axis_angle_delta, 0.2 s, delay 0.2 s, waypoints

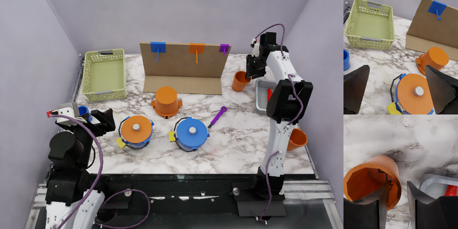R 542 -362 86, 47 -1 -88, -3 -100 -1, 29. L 218 293 277, 100 2 -8, 4 -96 28, 89. Camera -109 44 852, 49 -1 -87, -1 -100 0

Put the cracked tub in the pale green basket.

right position: -0.2 0.0 -0.4; rotation: -0.29 -0.86 -0.43 0.9; gripper: 2.8
left position: 0.0 0.0 0.0; rotation: 0.09 -0.94 -0.32 0.1
